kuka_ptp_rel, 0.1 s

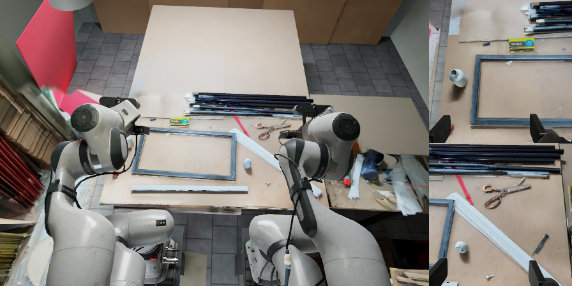R joints -2 -62 -10 -163 -7 128 -6, 351 -318 386, 46 -1 -89, -2 -100 0, 89. L joints 8 -61 5 -163 -2 128 14, 354 311 388, 47 0 -88, -4 -100 -2, 89. Camera -136 9 1169, 50 -1 -87, 2 -100 3

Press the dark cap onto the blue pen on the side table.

R: PTP_REL {A1 -0.47, A2 2.24, A3 -1.07, A4 0.15, A5 -0.48, A6 1.62, A7 -0.97}
L: PTP_REL {A1 -0.93, A2 3.30, A3 1.08, A4 0.74, A5 0.34, A6 1.58, A7 2.13}
